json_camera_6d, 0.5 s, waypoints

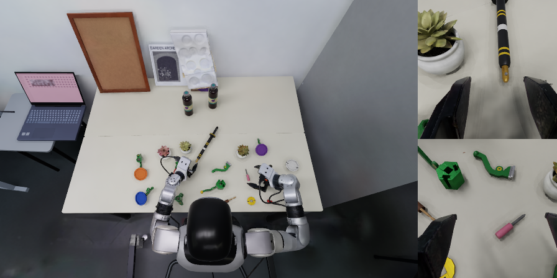R 198 164 962, -72 -5 69, 46 -78 43, 82. L -84 113 1052, 45 -49 75, 86 45 -22, 48. Camera 1030, 1 -44 -90
{"right": {"position": [0.198, 0.164, 0.962], "rotation": [-0.514, -0.626, -0.586, 0.459, -0.778, 0.429], "gripper": 0.082}, "left": {"position": [-0.084, 0.113, 1.052], "rotation": [0.232, -0.746, -0.624, 0.863, 0.453, -0.221], "gripper": 0.048}}

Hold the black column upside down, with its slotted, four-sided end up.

{"right": {"position": [0.198, 0.164, 0.962], "rotation": [-0.514, -0.626, -0.586, 0.459, -0.778, 0.429], "gripper": 0.082}, "left": {"position": [-0.067, 0.111, 1.064], "rotation": [0.225, -0.758, -0.613, 0.866, 0.444, -0.232], "gripper": 0.048}}
